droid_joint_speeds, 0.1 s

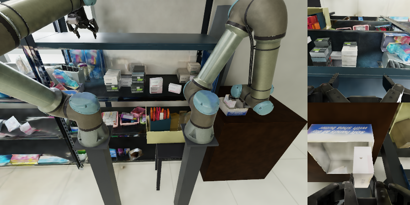R joints 2 -68 141 -164 -42 -89, 345 -637 134, 75 2 -66, -2 100 1, 34. L joints 72 -128 112 -103 -83 -16, 366 334 541, 47 -1 -88, 0 100 -1, 88. Camera -565 3 697, 84 -5 -54, -5 -100 2

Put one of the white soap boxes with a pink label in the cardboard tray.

[-0.02, 0.24, 0.01, -0.25, 0.01, 0.00, 1.00, 0.00, 0.00, 0.00, 0.00, 0.00, 0.00, 0.00]
